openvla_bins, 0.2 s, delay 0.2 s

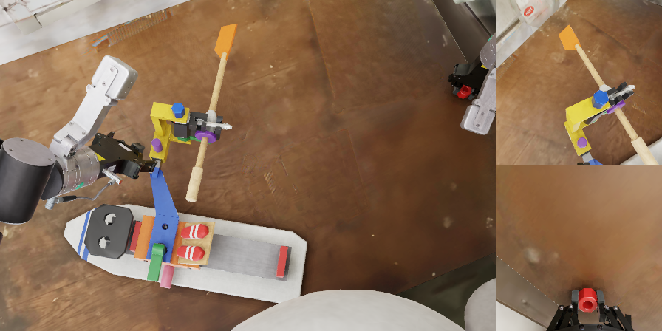R 432 -150 1040, 1 28 96, -93 -35 11, 22. L -177 -24 829, 34 -17 93, 82 54 -20, 0. Camera 979, 0 -28 -96

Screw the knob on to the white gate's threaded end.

117 128 116 134 117 125 0 128 128 128 128 128 128 0
